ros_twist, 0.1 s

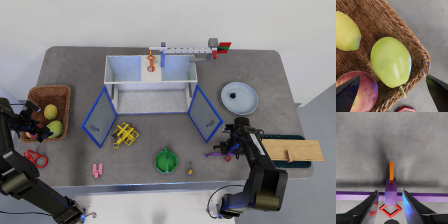R 244 -353 34, -2 0 -100, -1 -100 0, 31. L 344 463 115, 21 -24 -95, -58 -81 7, 85. Camera 7 -18 1002, 42 -6 -91, -3 -100 5

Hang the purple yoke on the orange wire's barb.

right_twist: {linear: {x: 0.004, y: 0.002, z: 0.000}, angular: {x: 0.02, y: -0.01, z: -0.06}}
right_gripper: {position: 0.000}
left_twist: {linear: {x: -0.003, y: -0.002, z: -0.006}, angular: {x: -0.01, y: 0.04, z: -0.01}}
left_gripper: {position: 0.085}
